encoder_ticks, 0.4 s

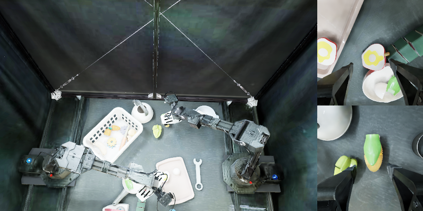R joints -34 13 17 -4 36 39, 261 -78 72, 25 30 -92, 37 -91 -20, 49. L joints -11 29 -8 -1 68 30, -87 3 56, -2 -2 -100, -75 66 0, 59. Camera -236 -7 1249, 44 -1 -90, 3 -100 3
1656,2201,2237,2005,2458,2495,49,1925,2378,1957,2036,2821,2387,59

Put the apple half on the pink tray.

1656,2201,2237,2005,2458,2495,48,1926,2373,1947,2038,2836,2201,62
